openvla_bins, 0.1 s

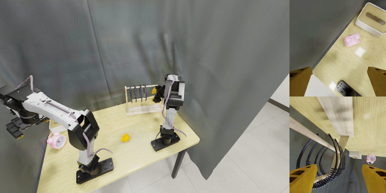R 65 -1 978, -70 42 58, -10 74 -66, 74. L -530 146 593, -43 62 66, 47 -47 75, 94. Camera 787, 0 -79 -62

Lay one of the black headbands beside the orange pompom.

127 128 130 128 129 129 201 128 128 128 128 128 128 255
